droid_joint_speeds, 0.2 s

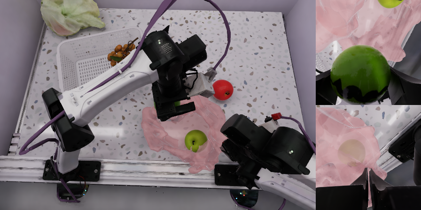R joints 52 42 47 -84 13 106, 79 -209 138, 29 0 -96, -78 -57 -24, 1. L joints -56 118 124 -91 12 22, 187 -17 195, -13 -19 -97, -97 -18 16, 76. Camera -26 -13 798, 34 2 -94, 3 -100 -1

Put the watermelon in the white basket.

[0.00, 0.00, 0.00, 0.00, 0.00, 0.00, 1.00, 0.40, -0.36, -0.52, 0.26, 0.05, 0.29, 0.59]
